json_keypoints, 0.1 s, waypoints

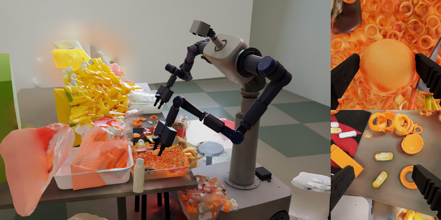R 341 -386 124, 55 5 -83, 9 -100 0, 63. L 552 241 103, 42 4 -91, 8 -100 0, 58. Camera 1009 1614 861, -32 -88 -34, -94 34 0
{"right": {"points": [274.7, -392.4, 223.9, 337.1, -344.9, 124.1, 344.4, -427.8, 123.9]}, "left": {"points": [502.3, 236.0, 212.3, 555.5, 201.6, 103.1, 548.9, 279.8, 103.4]}}

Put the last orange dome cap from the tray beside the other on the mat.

{"right": {"points": [278.5, -392.4, 226.5, 341.4, -345.0, 126.8, 348.7, -428.6, 127.0]}, "left": {"points": [502.3, 131.0, 216.1, 541.8, 84.6, 107.3, 560.1, 149.9, 107.3]}}
